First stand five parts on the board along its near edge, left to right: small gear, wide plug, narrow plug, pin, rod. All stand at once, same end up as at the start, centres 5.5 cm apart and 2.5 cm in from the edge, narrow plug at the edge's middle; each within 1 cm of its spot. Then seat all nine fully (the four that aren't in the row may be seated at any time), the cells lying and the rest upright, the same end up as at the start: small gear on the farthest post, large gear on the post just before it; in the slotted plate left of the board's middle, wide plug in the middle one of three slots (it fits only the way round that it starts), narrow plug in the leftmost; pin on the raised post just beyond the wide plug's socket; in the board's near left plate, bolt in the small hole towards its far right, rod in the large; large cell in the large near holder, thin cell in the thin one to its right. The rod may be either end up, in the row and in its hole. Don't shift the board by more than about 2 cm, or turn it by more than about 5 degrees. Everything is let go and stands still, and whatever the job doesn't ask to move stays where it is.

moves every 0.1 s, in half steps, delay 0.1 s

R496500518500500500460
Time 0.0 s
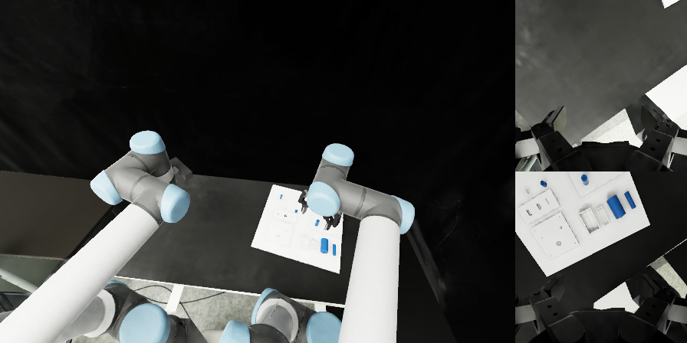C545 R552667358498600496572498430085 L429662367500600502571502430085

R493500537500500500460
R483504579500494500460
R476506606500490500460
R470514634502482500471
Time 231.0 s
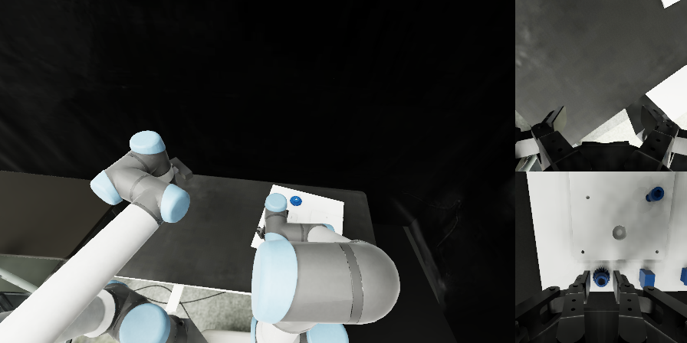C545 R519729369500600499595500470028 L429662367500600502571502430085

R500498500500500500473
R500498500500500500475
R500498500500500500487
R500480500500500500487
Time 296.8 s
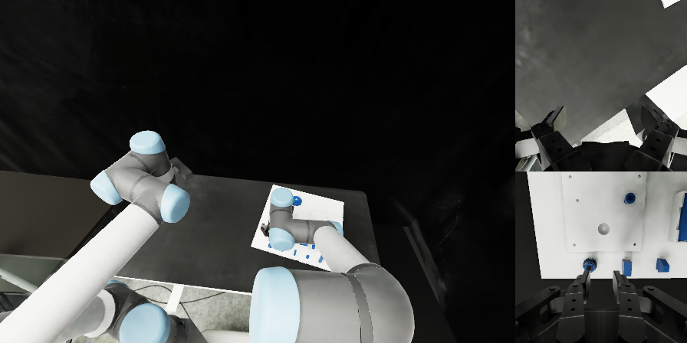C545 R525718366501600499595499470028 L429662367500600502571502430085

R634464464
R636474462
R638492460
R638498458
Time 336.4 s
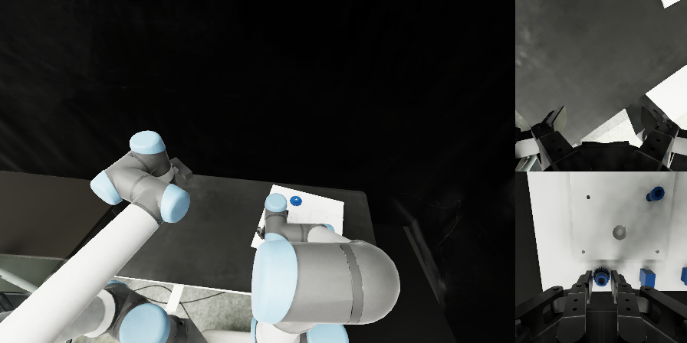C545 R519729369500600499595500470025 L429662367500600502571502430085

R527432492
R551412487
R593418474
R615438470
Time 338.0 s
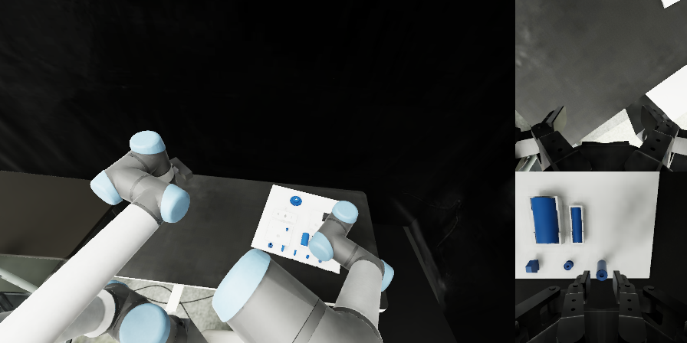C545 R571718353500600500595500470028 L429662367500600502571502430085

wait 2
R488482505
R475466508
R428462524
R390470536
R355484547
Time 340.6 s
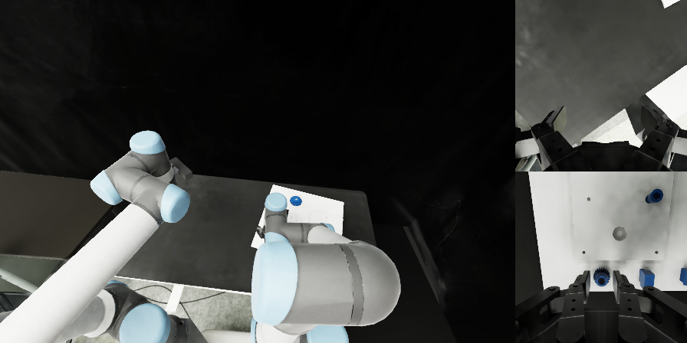C545 R519729369500600500595500470028 L429662367500600502571502430085

hold
hold
R500500498500500500473
R500500498500500500473
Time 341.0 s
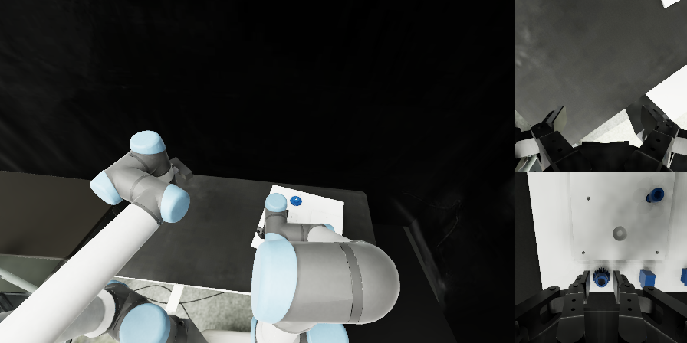C545 R519729369500600500595500470028 L429662367500600502571502430085

R500498498500500500475
R500498500500500500487
R500480500500500500487
R500462500500500500487
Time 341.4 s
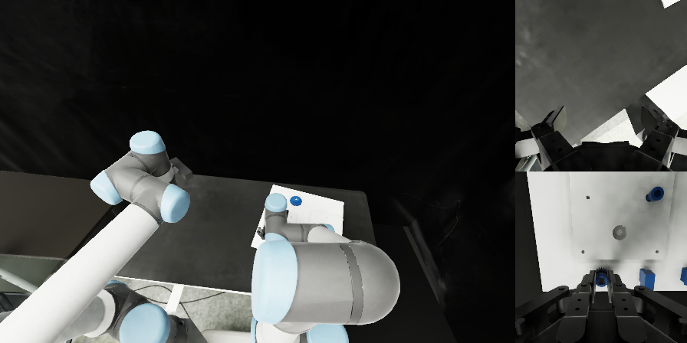C545 R519729369500600499595500470014 L429662367500600502571502430085

R500446500
R500442502
R500460502
R500480504
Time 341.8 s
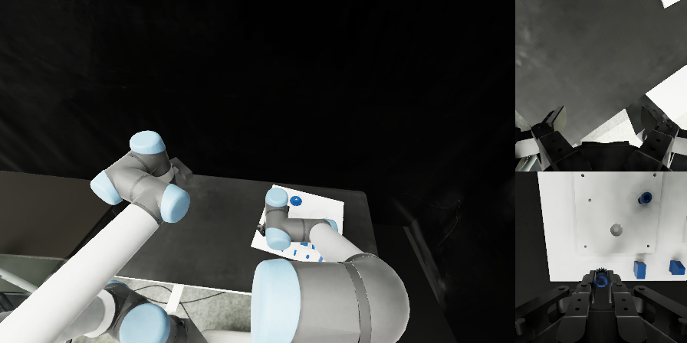C545 R519721369500600499595499470014 L429662367500600502571502430085

hold
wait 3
R500514500
R500530500
R500546498
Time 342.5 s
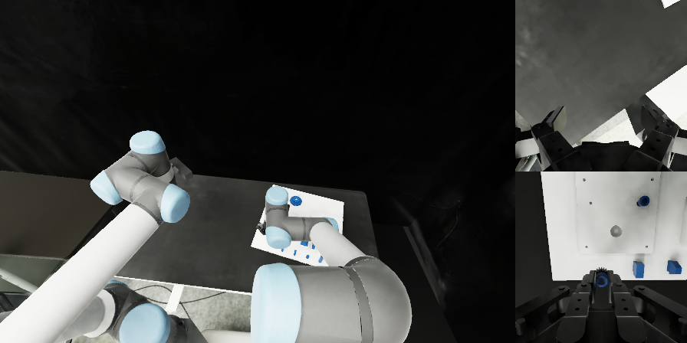C545 R519721369500600500595500470014 L429662367500600502571502430085

R500550498
R500540498
R500526498
R500512496
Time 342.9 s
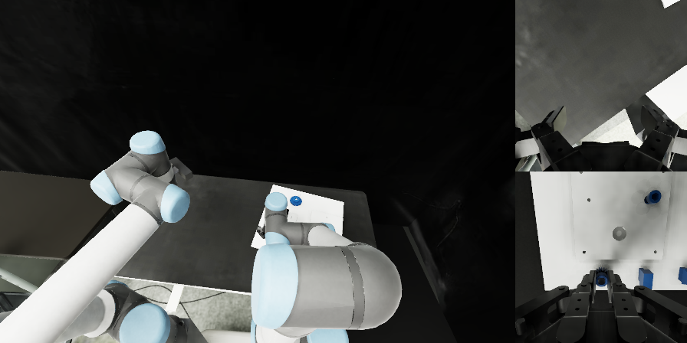C545 R519728369500600500595500470014 L429662367500600502571502430085

R500508496
R500504496
R500504496
R500504496
R500502498
hold
R500502496
R500502496
R500502498
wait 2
R500502498500500500514
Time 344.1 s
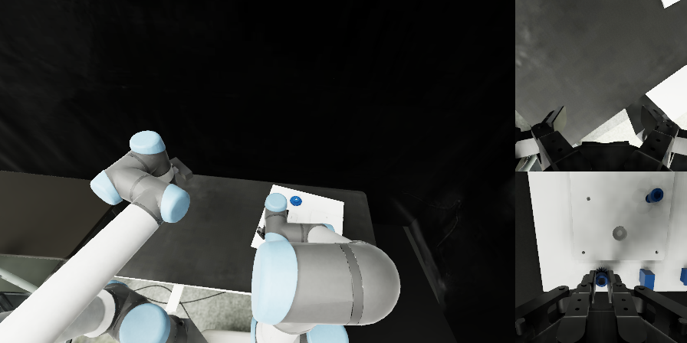C545 R519729369500600500595500470014 L429662367500600502571502430085

R500502498500500500514
R500484498500500500514
R502466498498500500505
R527434490
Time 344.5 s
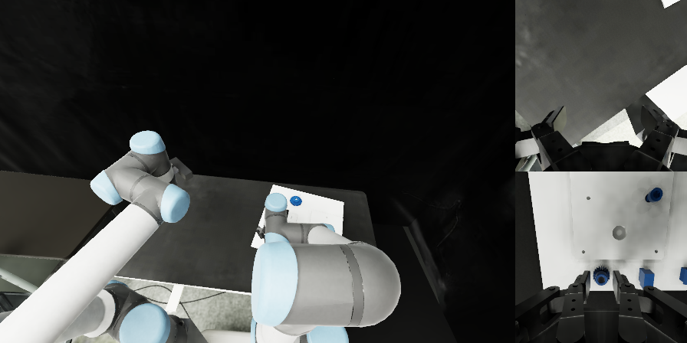C545 R519728369500600500595500470028 L429662367500600502571502430085

R552416485
R593420472
R615440466
R636466460
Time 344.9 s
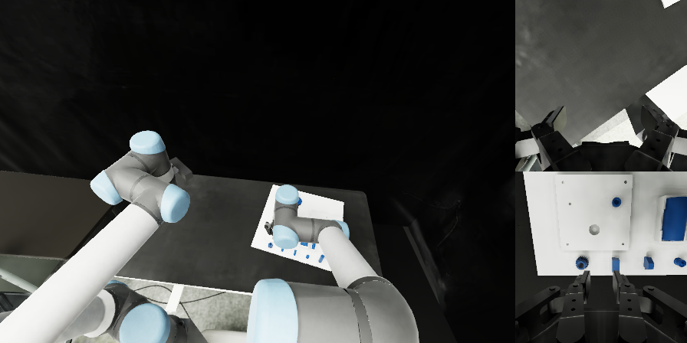C545 R526716366500600499595499470028 L429662367500600502571502430085

R636480458
R638494456
R637502454
R620516461
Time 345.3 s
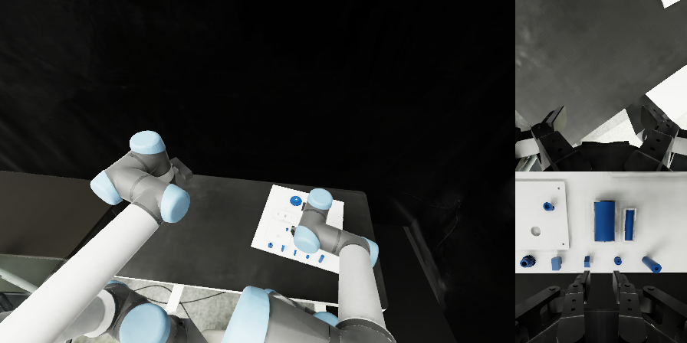C545 R554711358500600499595500470028 L429662367500600502571502430085

R602530465
R560538479
R531538487
R507524495
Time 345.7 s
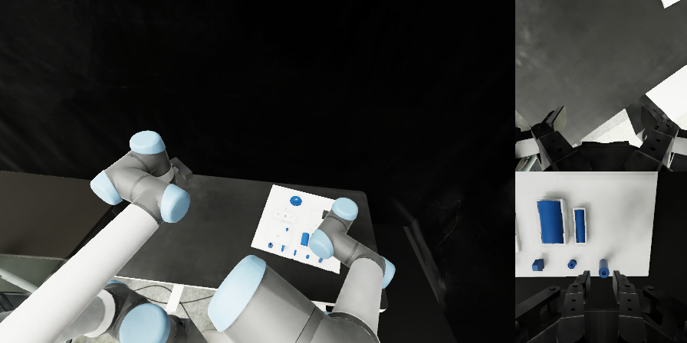C545 R571715353500600500595499470028 L429662367500600502571502430085

R502512496
R500504498
R500504498
R500502496
R498502496
R498502496
R500504498
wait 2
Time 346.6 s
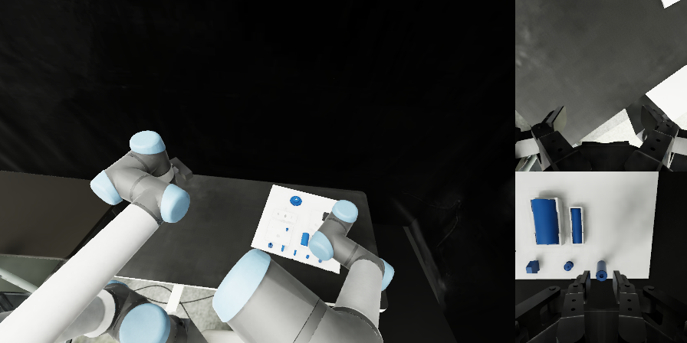C545 R571718353500600499595499470028 L429662367500600502571502430085

hold
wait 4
R486484503
R473468508
R428462524
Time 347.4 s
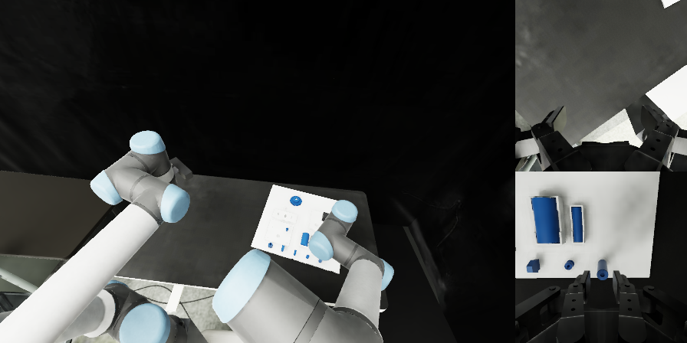C545 R570717353500600499595500470028 L429662367500600502571502430085

R390468536
R355482547
R351492549
R347508551
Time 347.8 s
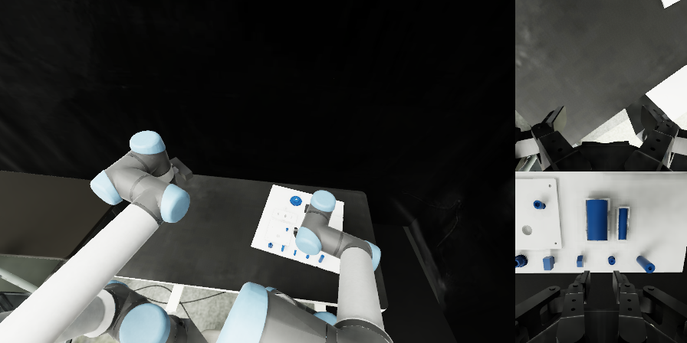C545 R550712359500600499595499470028 L429662367500600502571502430085

R349516549
R368540542
R390558536
R436560522
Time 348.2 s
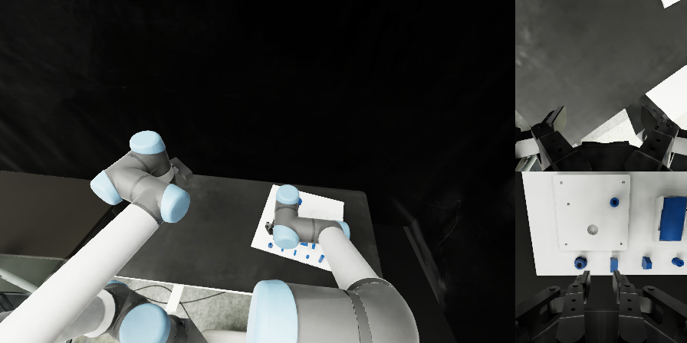C545 R525717367501600499595499470028 L429662367500600502571502430085

R467550513
R494526503
R496512502
hold
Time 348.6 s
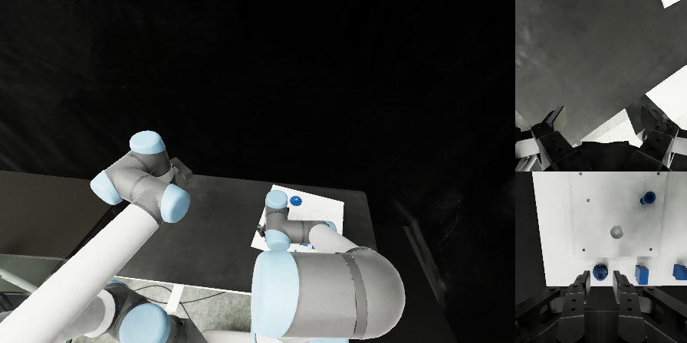C545 R519725369501600499595499470028 L429662367500600502571502430085

hold
R498510500
R498520500
R498526500
R498522500
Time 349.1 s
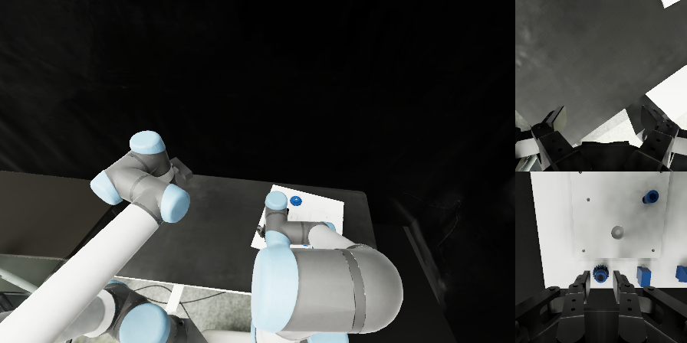C545 R519727369500600499595499470028 L429662367500600502571502430085

R498512500
R500506498
hold
hold
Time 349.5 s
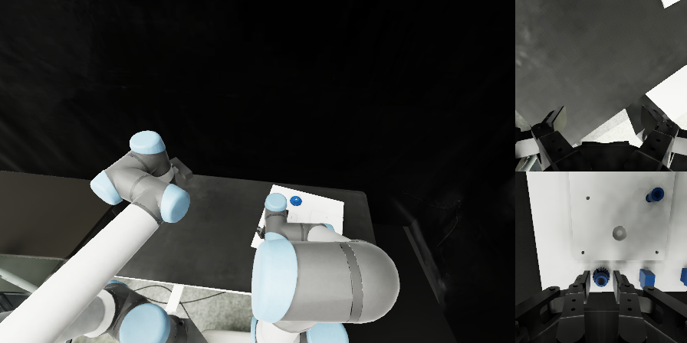C545 R519729369500600499595499470028 L429662367500600502571502430085

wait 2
R498498500500500500473
R498498502500500500473
R500498502500500500475
R500498502500500500487
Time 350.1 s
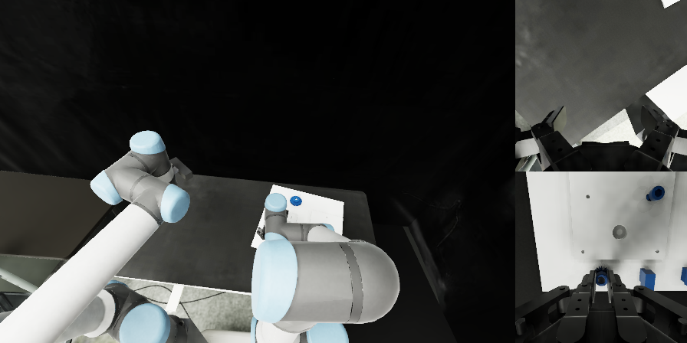C545 R519729369500600499595499470013 L429662367500600502571502430085

R500478500500500500487
R500460500502500500487
R500444502
R500444504
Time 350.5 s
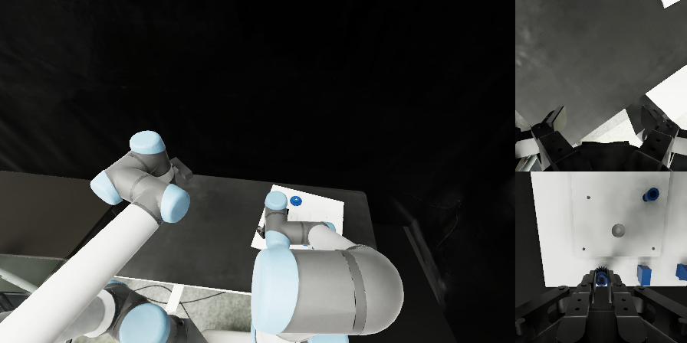C545 R519725368500600499595499470014 L429662367500600502571502430085

R500460504
R500480504
R500496504
R500496504
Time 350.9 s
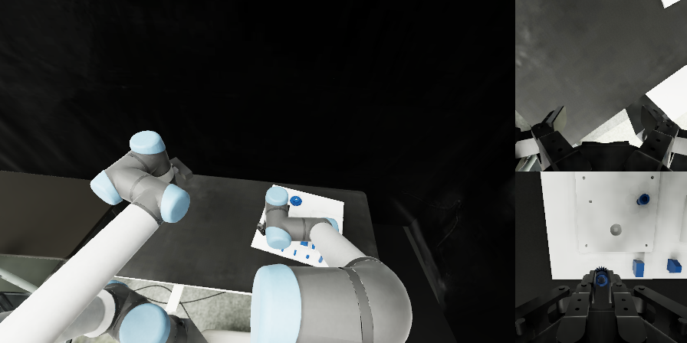C545 R519720369500600499595500470014 L429662367500600502571502430085

R500496504
R500496504
R500496504
R500496502
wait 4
R500516500
R500532498
R500548498
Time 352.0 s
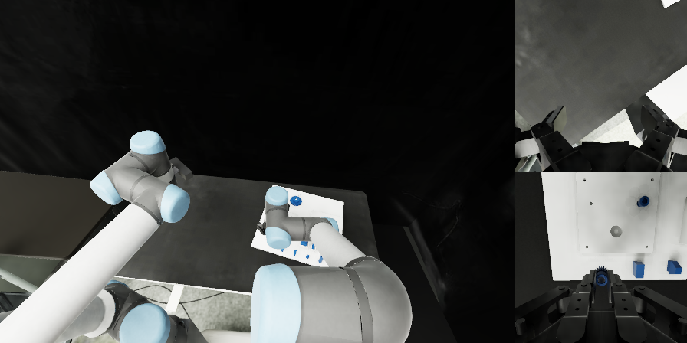C545 R519721369500600500595500470014 L429662367500600502571502430085

R500550496
R500540498
R500528496
R500514498
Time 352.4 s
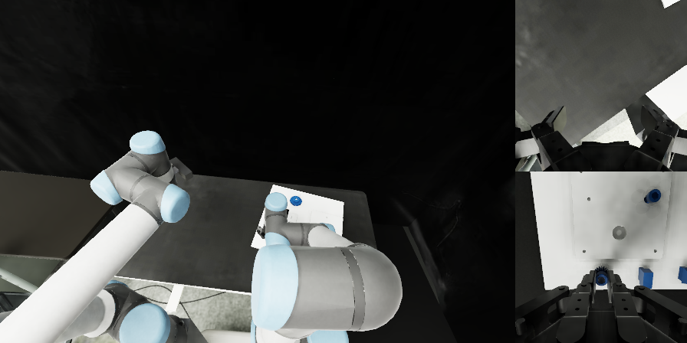C545 R519728369500600500595500470014 L429662367500600502571502430085

R500508496
R500504496
R500504496
R500504498
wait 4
R500502498498500500514
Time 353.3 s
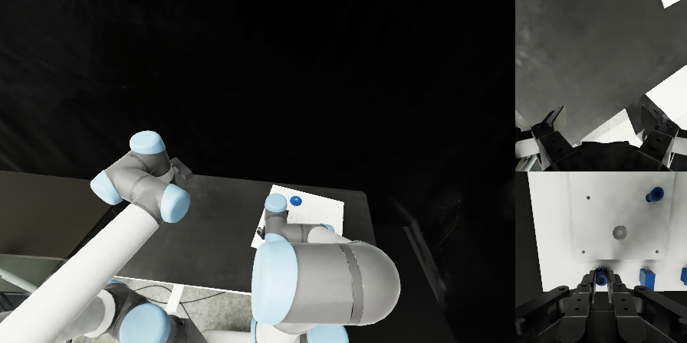C545 R519729369500600500595500470014 L429662367500600502571502430085

R500500498498500500514
R500482498498500500514
R502464500500500500505
R527432494
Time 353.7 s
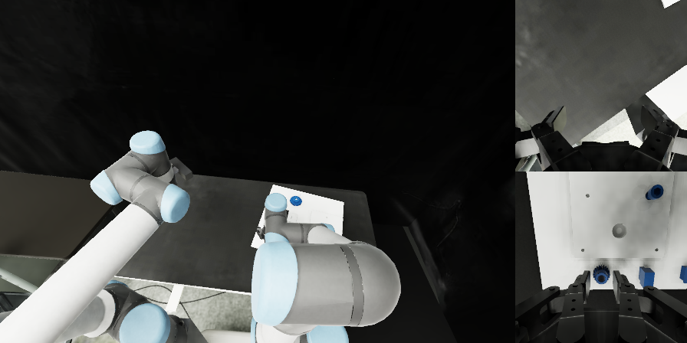C545 R519728368500600499595499470028 L429662367500600502571502430085

R553414487
R593418474
R615438468
R634464462
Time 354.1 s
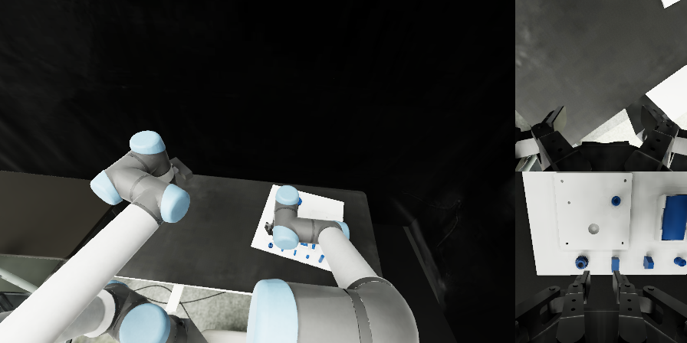C545 R529715365500600499595499470028 L429662367500600502571502430085

R638476460
R638492458
R638500456
R620516461
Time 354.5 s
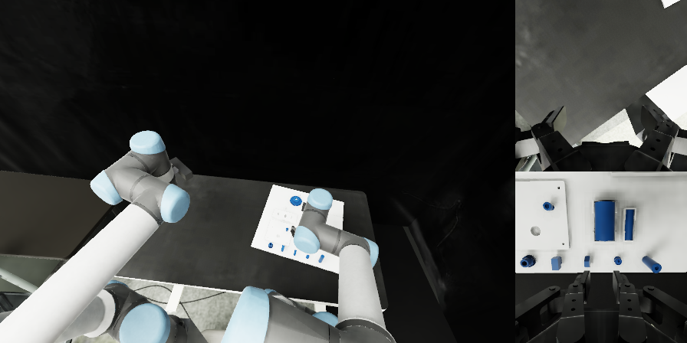C545 R554711358500600499595500470028 L429662367500600502571502430085

R603528467
R560536479
R533536489
R507524495
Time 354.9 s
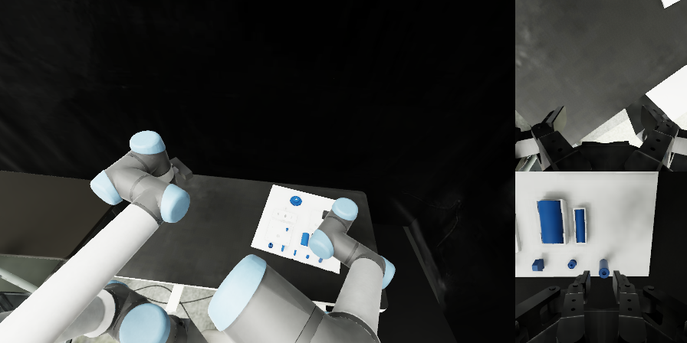C545 R570716353500600500595500470028 L429662367500600502571502430085

R504512496
hold
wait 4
R488484505
R473466508
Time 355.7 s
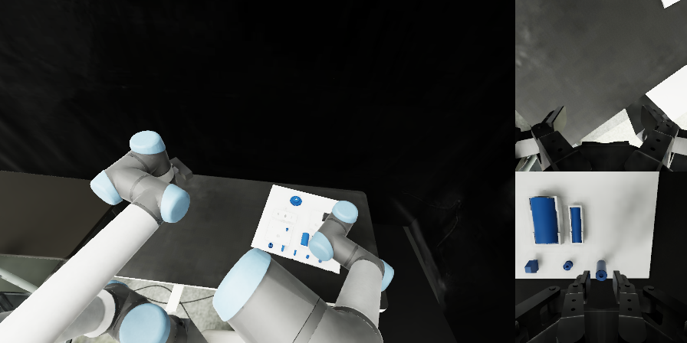C545 R571718353500600499595500470028 L429662367500600502571502430085

R428460524
R390468536
R355484547
R349494549
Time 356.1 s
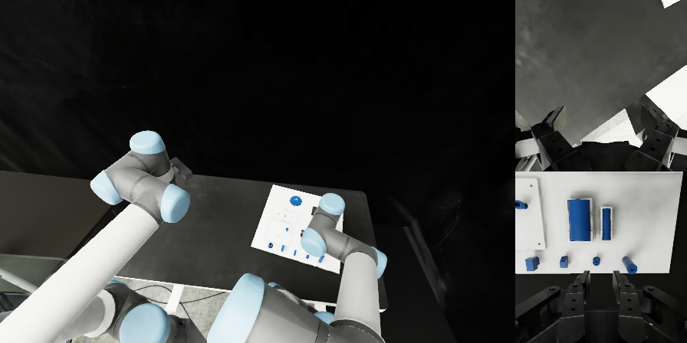C545 R557712357500600499595499470028 L429662367500600502571502430085

R347508549
R349518551
R370540543
R388558536
